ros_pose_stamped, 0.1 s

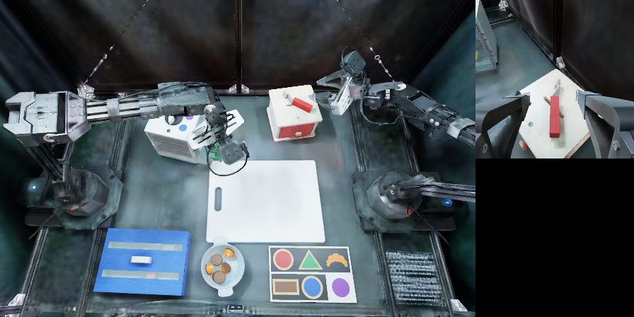R 279 -234 220, 46 75 -48, 85 -52 1, 45. L 117 55 174, 0 -2 -100, 54 -84 2, 17. Camera -255 -14 878, 42 1 -91, 1 -100 -1
right_pose: {position: {x: 0.2792, y: -0.2338, z: 0.2196}, orientation: {x: -0.750, y: -0.421, z: -0.446, w: 0.246}}
right_gripper: {position: 0.0447}
left_pose: {position: {x: 0.1173, y: 0.0550, z: 0.1743}, orientation: {x: 0.960, y: 0.281, z: -0.002, w: 0.010}}
left_gripper: {position: 0.0166}

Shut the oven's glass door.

right_pose: {position: {x: 0.2790, y: -0.2338, z: 0.2196}, orientation: {x: -0.750, y: -0.421, z: -0.446, w: 0.247}}
right_gripper: {position: 0.0453}
left_pose: {position: {x: 0.1174, y: 0.0594, z: 0.1686}, orientation: {x: 0.962, y: 0.272, z: 0.003, w: 0.001}}
left_gripper: {position: 0.0160}
